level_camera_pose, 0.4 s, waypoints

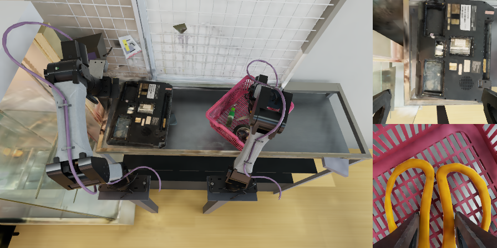R 388 875 529, 40 91 10, 29 -3 -96, 34. L -286 595 449, 2 89 46, 100 -1 -2, 90. Camera 896, 2 88 47, 100 -2 0
R597719382540591510529497404034 L429649362502589546600499498090

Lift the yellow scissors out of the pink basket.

R590690385540590515533501406000
